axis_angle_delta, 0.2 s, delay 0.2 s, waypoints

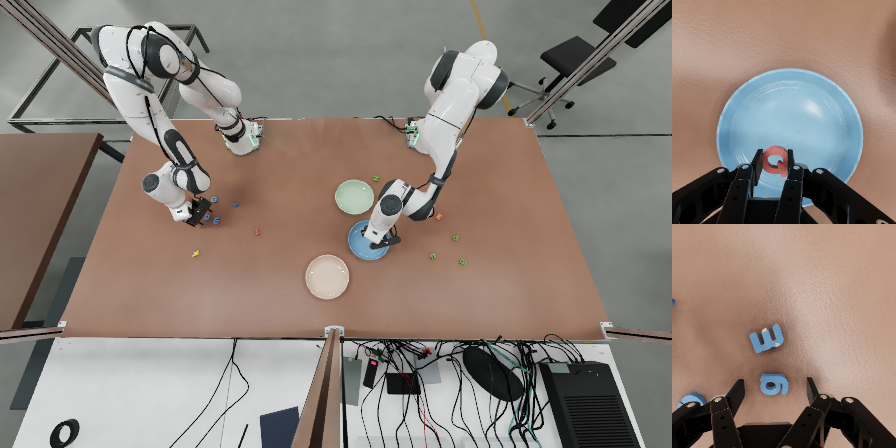R 451 -653 12, 1 0 -100, 91 -41 0, 74. L 562 190 64, 0 -2 -100, 25 -97 2, 31. Camera 854 30 1051, -33 -1 -94, 0 100 -1

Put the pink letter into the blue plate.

right position: 0.0 0.0 0.0; rotation: -0.12 0.54 0.83 0.8; gripper: 7.4
left position: 1.4 -1.3 -2.5; rotation: 0.92 -0.36 -0.17 1.3; gripper: 0.0
